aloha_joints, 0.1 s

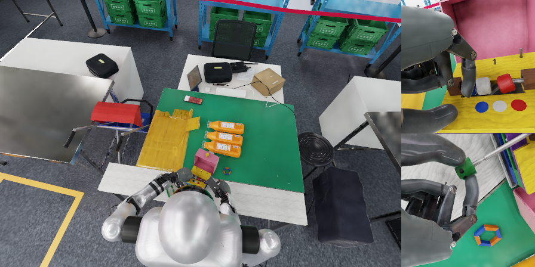R joints 6 4 22 -93 44 0 25, 341 -113 63, 34 56 -76, 92 -35 16, 13, tips 22 110 107, 9 126 137, -4 97 79, -24 102 82, -45 98 76. L joints -28 12 -49 -70 -57 -9 -18, 376 47 59, 17 -37 -91, -37 83 -41, 14, tips 6 -110 109, -3 -124 139, -11 -95 78, -31 -98 78, -52 -94 71. Camera -85 -23 1341, 54 2 -84, 8 -100 3
[-0.483, 0.218, -0.857, -1.230, -1.000, -0.155, -0.313, 0.13, 0.006, -0.110, 0.109, -0.003, -0.124, 0.139, -0.011, -0.095, 0.078, -0.031, -0.098, 0.078, -0.052, -0.094, 0.071, 0.110, 0.061, 0.386, -1.619, 0.766, 0.002, 0.439, 0.12, 0.022, 0.110, 0.107, 0.009, 0.126, 0.137, -0.004, 0.097, 0.079, -0.024, 0.102, 0.082, -0.045, 0.098, 0.076]

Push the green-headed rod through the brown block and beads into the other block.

[-0.479, 0.218, -0.859, -1.229, -1.000, -0.155, -0.313, 0.12, 0.006, -0.110, 0.110, -0.003, -0.124, 0.139, -0.011, -0.095, 0.078, -0.031, -0.098, 0.078, -0.052, -0.094, 0.071, 0.104, 0.066, 0.392, -1.614, 0.768, -0.001, 0.444, 0.00, 0.022, 0.110, 0.108, 0.009, 0.126, 0.137, -0.004, 0.097, 0.079, -0.024, 0.102, 0.082, -0.045, 0.098, 0.076]
